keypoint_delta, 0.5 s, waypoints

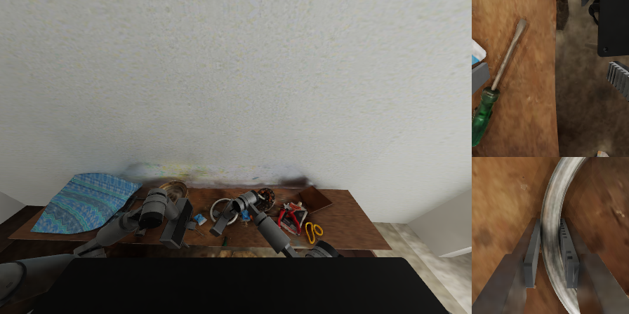R -106 738 325, -36 91 20, 47 0 88, 13. L -209 655 235, 11 99 0, -7 0 -100, 86. Base. Camera 753, 0 64 77, 100 0 0

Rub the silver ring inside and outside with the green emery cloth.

R520443506482489498471494473 L500500500499501504498501495 B500500501
